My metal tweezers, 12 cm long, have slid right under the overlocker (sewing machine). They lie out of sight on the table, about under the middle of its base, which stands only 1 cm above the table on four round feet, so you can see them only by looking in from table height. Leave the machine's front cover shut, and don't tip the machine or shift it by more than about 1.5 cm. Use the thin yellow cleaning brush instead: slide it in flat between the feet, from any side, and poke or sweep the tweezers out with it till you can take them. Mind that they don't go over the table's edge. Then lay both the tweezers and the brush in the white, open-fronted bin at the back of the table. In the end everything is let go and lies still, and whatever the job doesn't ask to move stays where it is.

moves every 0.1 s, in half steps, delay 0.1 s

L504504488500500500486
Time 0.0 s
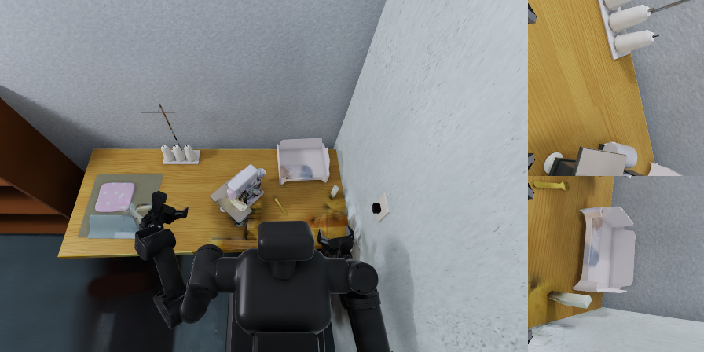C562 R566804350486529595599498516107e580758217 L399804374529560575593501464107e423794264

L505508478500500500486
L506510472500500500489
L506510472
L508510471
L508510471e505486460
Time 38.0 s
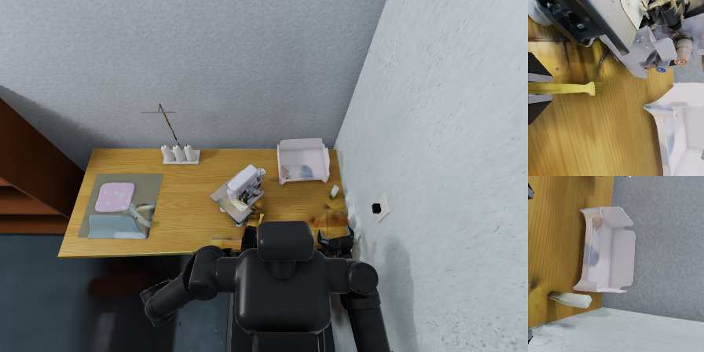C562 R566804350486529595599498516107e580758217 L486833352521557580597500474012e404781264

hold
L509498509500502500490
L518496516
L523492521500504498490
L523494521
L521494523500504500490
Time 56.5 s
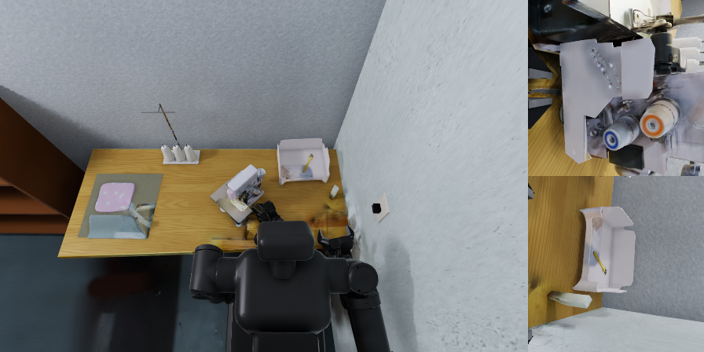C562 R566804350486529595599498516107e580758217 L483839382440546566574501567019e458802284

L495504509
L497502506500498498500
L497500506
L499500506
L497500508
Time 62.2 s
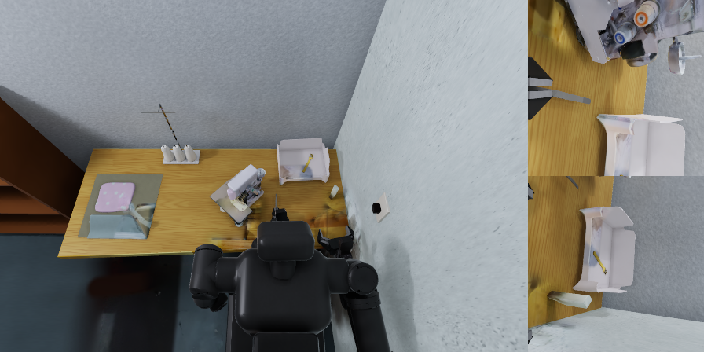C562 R566804350486529595599498516107e580758217 L508829375484548586598500518005e447802278

L522492519500512500496
L522492519500512500496
L520494517500512500496
L520494519500512500496e487498537
L520494519500512500496e486498543
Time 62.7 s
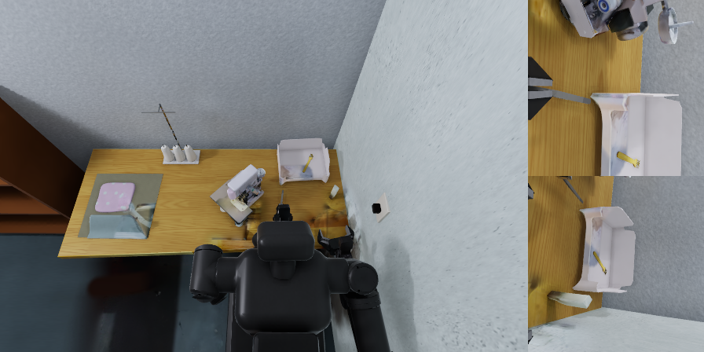C562 R566804350486529595599498516107e580758217 L514828380494548587600499507005e446802284

L517492522502512502496
L520494521500512502496
L519496523500512502496
L518494520500510500496
L515494522500506500496e495494538
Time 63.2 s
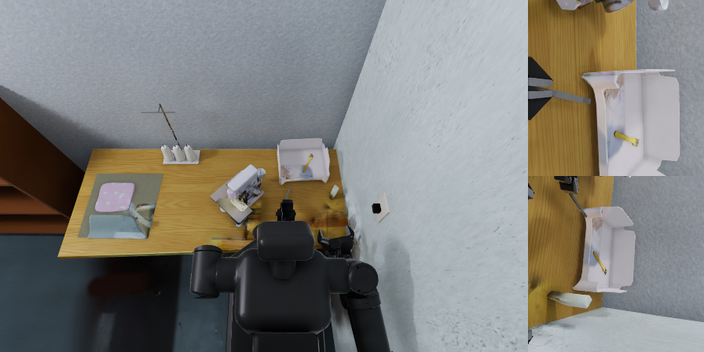C562 R566804350486529595599498516107e580758217 L519826385503548587600500497005e445802292

L515496524500504500496e499494542
L515494526
L517494524500504500496
L521494523500506500496
L517494526
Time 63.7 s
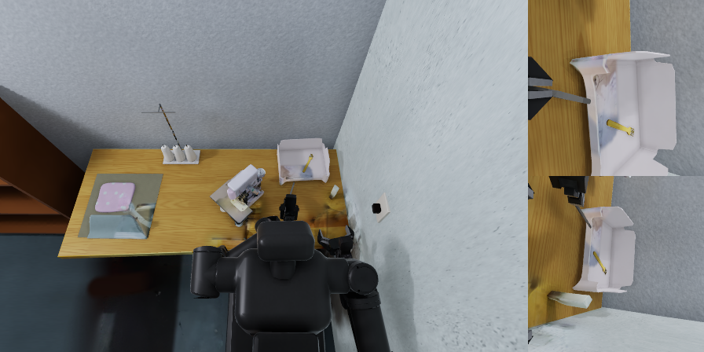C562 R566804350486529595599498516107e580758217 L524825390507548587600500492005e446800299

L515496526500504500496e503490539
L508496517e493490535
L506496519
L512498520500504502496
L515496524
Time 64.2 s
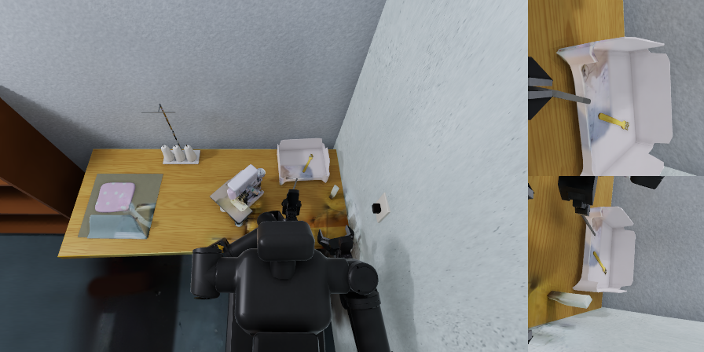C562 R566804350486529595599498516107e580758217 L527824395509548587599500490005e447799306

L513496528500504500496
L513496528500504500496e499486536
L510496530500504500496e497484540
L511494528
L509498525500504500496
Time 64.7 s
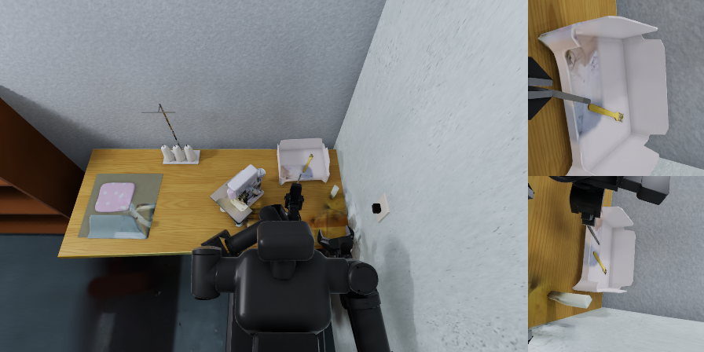C562 R566804350486529595599498516107e580758217 L531823402513549586599500486005e449796313

L511500528
L504500531
L506498531500502500496e504484533
L506498531e502482534
L506496533
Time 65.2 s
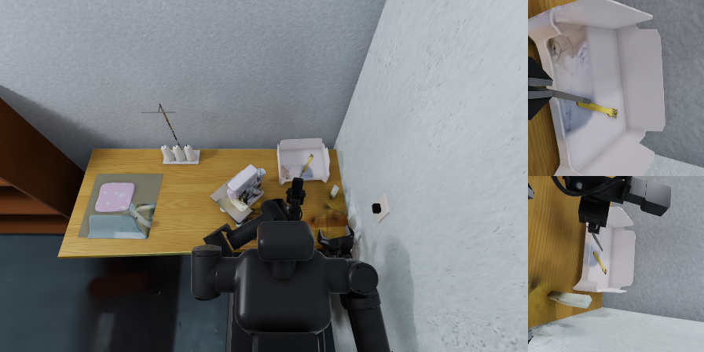C562 R566804350486529595599498516107e580758217 L533823408515549586599499483005e451794319

L507500525
L505500525
L500502530500502500496e501484526
L500502532e500480530
L498502532
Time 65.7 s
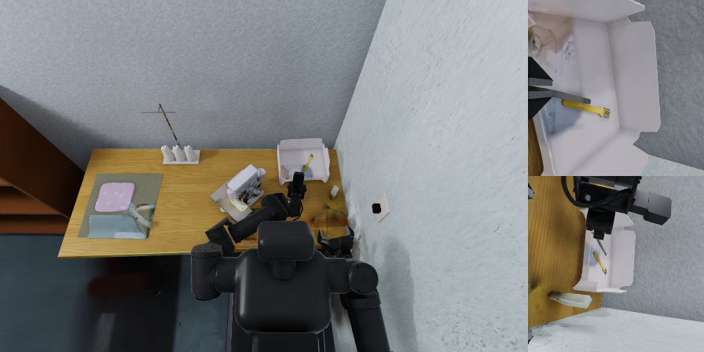C562 R566804350486529595599498516107e580758217 L535823415516549586598499482005e453790324

L500504530
L502502531
L499502524
L499504524
L501508524e505482523
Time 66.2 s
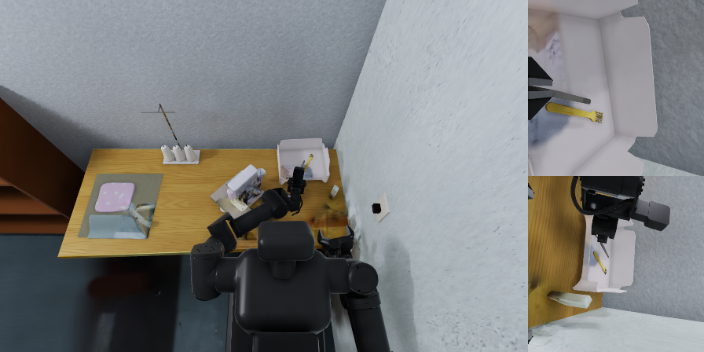C562 R566804350486529595599498516107e580758217 L535825422516549586598499482005e455787328

L499508524e505480525
L497508522
L500510518
L504506517
L502506516
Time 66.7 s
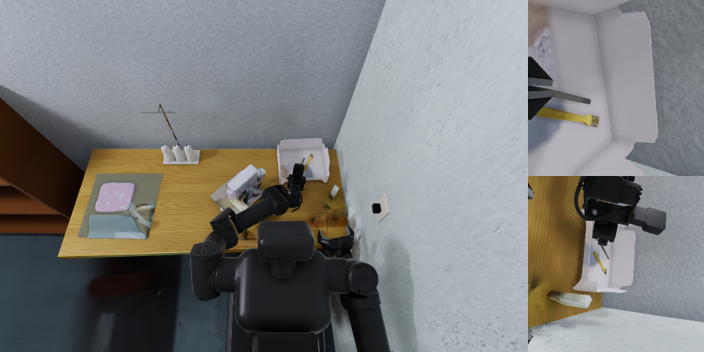C562 R566804350486529595599498516107e580758217 L535827427516549586598499482005e457784332

L500506514
L498506512e502486514
L501506510e500486516
L499504510
L499506508
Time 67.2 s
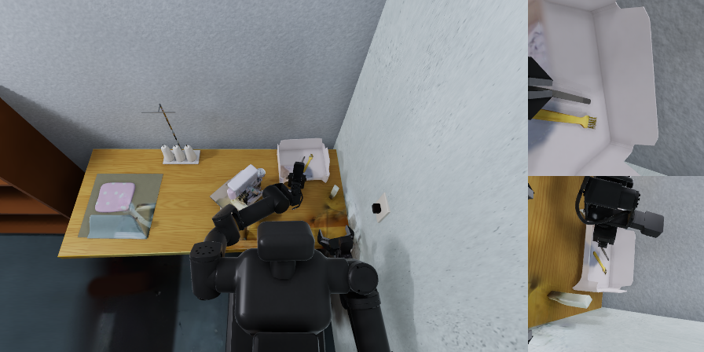C562 R566804350486529595599498516107e580758217 L536828430516549586598499482005e459782334

L501506508
L501506508
L501506508500502502496
L501506508
L499506508
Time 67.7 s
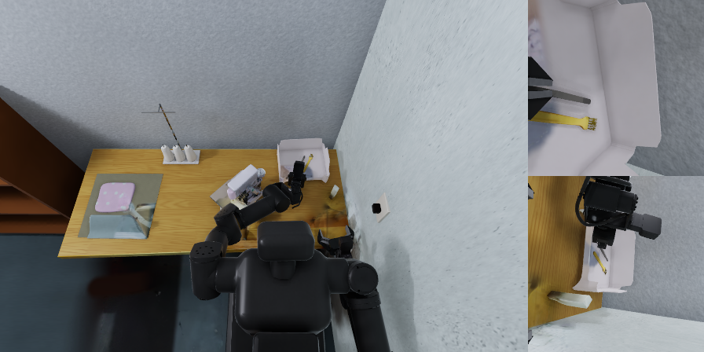C562 R566804350486529595599498516107e580758217 L536830432517549586598500481005e460781335

L501506506e504488513
L501504508e506486513
L499504510
L499504506
hold
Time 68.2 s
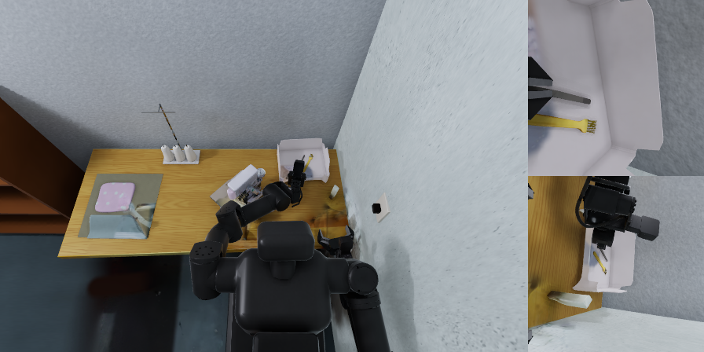C562 R566804350486529595599498516107e580758217 L536831434516549586598500481005e462779337

hold
hold
hold
L502500500498500500515
L500500500498500500515
L500500500500498500512
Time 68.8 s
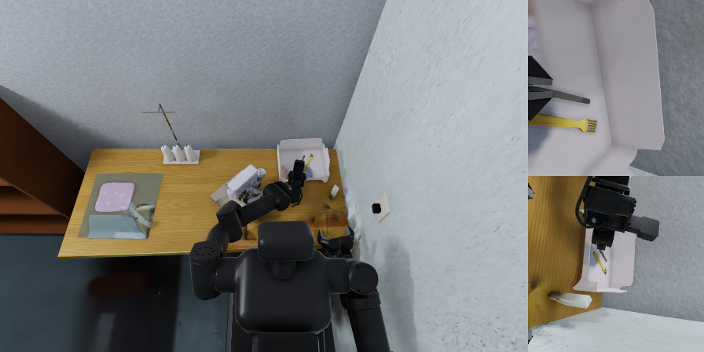C562 R566804350486529595599498516107e580758217 L537831434517549585598500481011e462779337

hold
hold
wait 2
L496464481498500500500
L495426463
L496410441496502499500
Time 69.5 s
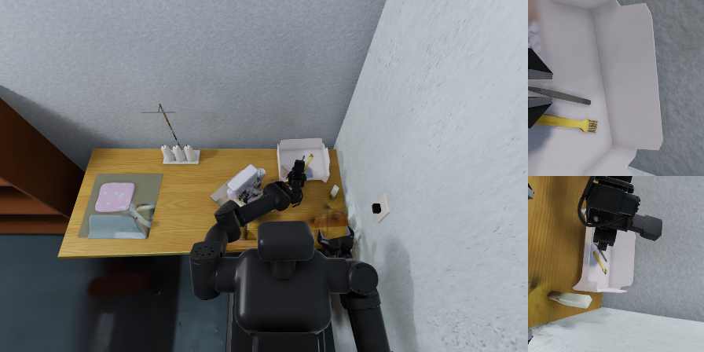C562 R566804350486529595599498516107e580758217 L536827431515550585598501482018e459779337

L498420425
L499428417496502499500
L497434413492502499500
L500458450
L502484486
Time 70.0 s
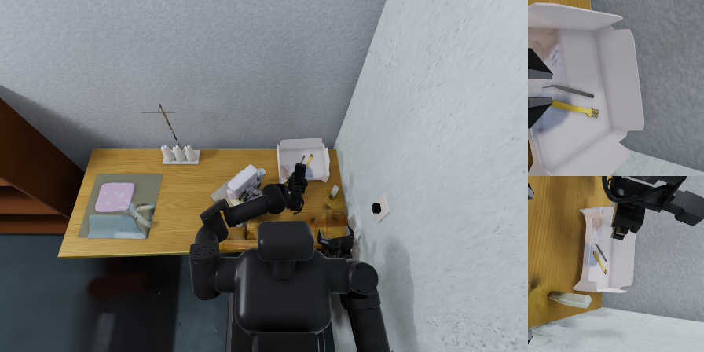C562 R566804350486529595599498516107e580758217 L534809413515555582598500482018e447780337

hold
hold
hold
hold
hold
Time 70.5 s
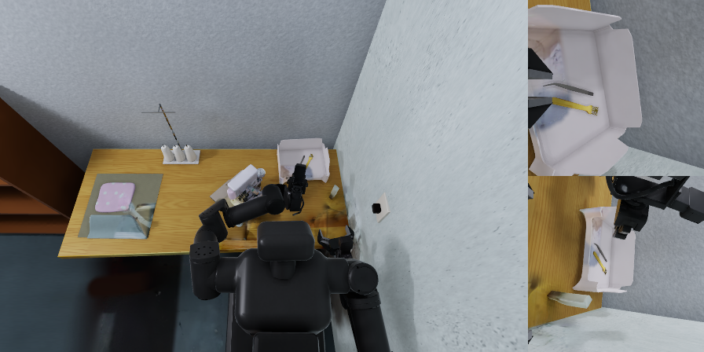C562 R566804350486529595599498516107e580758217 L534808412516555582598500481018e446780336

hold
hold
hold
hold
hold
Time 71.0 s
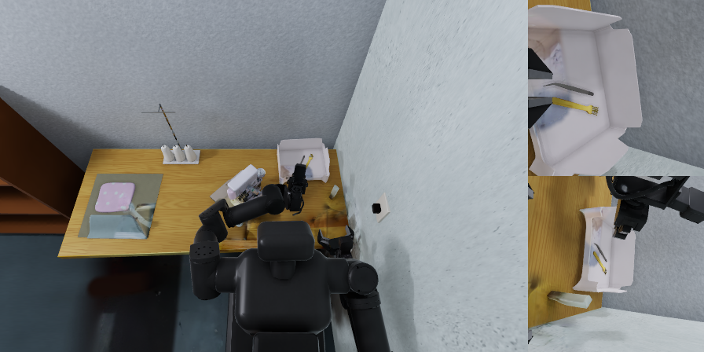C562 R566804350486529595599498516107e580758217 L534808412516555582598500481018e446780336

hold
hold
hold
hold
hold
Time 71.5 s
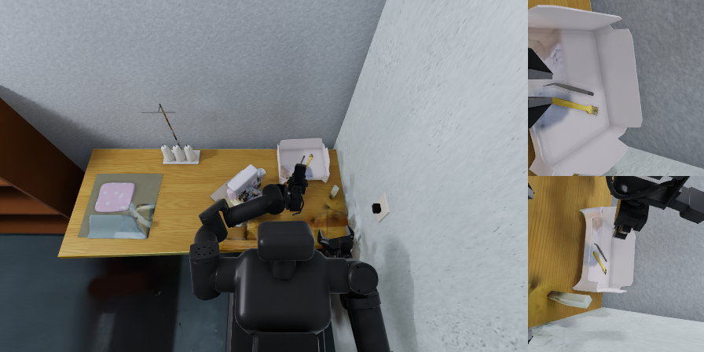C562 R566804350486529595599498516107e580758217 L534808412516555582598500481018e446780336

done
